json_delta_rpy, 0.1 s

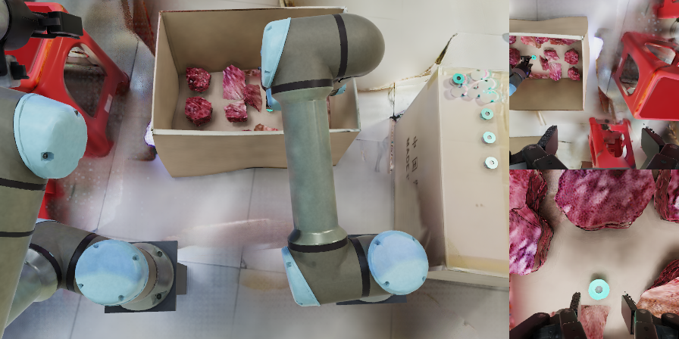R 601 -79 86, -1 -1 -100, -99 13 1, 47. L 368 322 814, 48 0 -88, 0 100 -1, 87. Camera -47 4 1377, 29 -1 -96, -4 -100 0

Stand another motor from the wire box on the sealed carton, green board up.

{"right": {"position": {"x": -0.1, "y": 0.0, "z": -5.3}}}
